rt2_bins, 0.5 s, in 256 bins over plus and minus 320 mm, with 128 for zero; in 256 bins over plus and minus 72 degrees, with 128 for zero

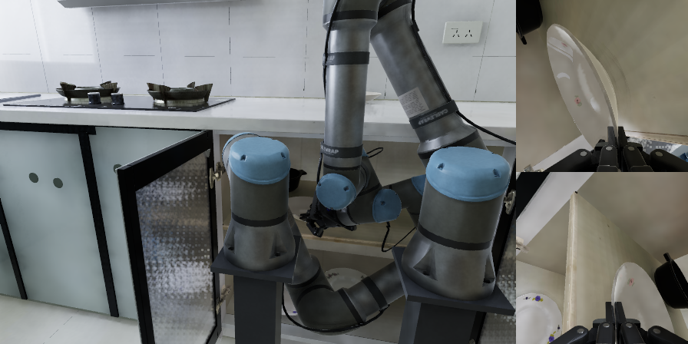R 337 110 417, 59 67 -44, 66 -10 74, 4. L 359 46 414, 20 85 -49, -48 -35 -80, 4. Camera -577 49 863, 93 21 -31, 23 -97 0

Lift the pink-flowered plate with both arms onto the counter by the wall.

0 125 128 140 128 128 128 255 125 128 140 128 128 128 255
